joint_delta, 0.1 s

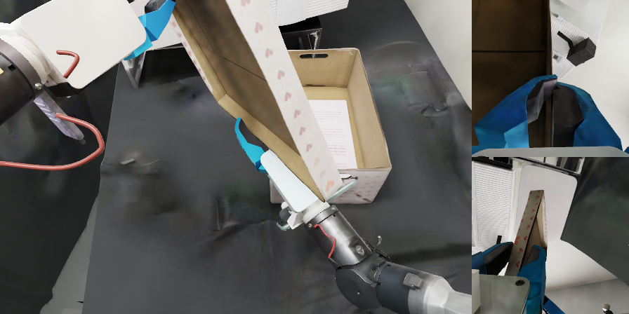R joints 50 69 -20 24 -54 -73, 350 -47 294, 87 48 12, -44 87 -23, 31. L joints -27 85 -122 1 54 19, 397 45 515, 88 -46 -10, 30 38 88, 2. Camera 4 -20 699, 55 1 -83, -7 -100 -7

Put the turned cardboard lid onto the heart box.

R497499501492502502469 L508496503487505513538
